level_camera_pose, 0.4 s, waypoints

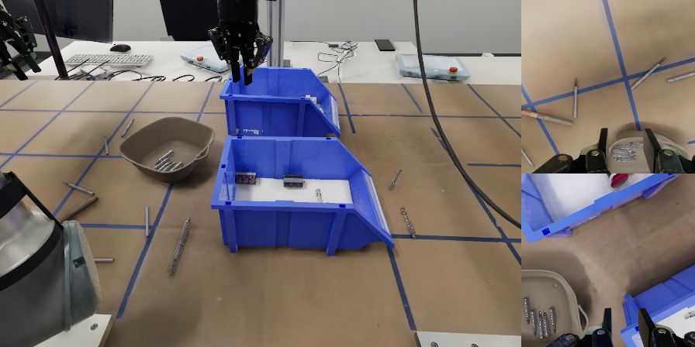R -43 262 596, 0 100 0, 85 0 -53, 27. L -508 254 626, 23 97 -2, 31 -6 95, 34. Camera 508, -1 67 74, 100 2 0
R489566399500600500585500447027 L373563406523597498531494595034

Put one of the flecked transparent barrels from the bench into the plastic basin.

R507554391500600500584500446027 L373563406523597498531494595033
